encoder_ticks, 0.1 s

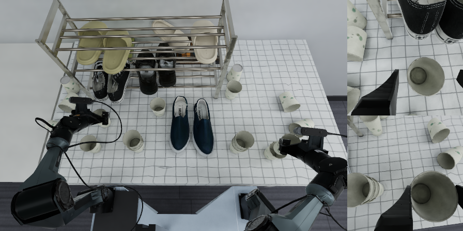R joints -53 59 -43 31 56 -58, 212 -415 184, 59 -5 -81, -8 -100 1, 72. L joints 18 79 -41 -34 24 47, 329 361 115, 59 -2 -81, -3 -100 0, 98. Camera 1 -4 869, 41 3 -91, 4 -100 -2
1445,2716,1562,2398,2691,1384,72,2253,2951,1580,1656,2325,2582,98

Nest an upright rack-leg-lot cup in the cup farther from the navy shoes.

1448,2717,1564,2398,2685,1384,70,2253,2951,1580,1656,2325,2582,99
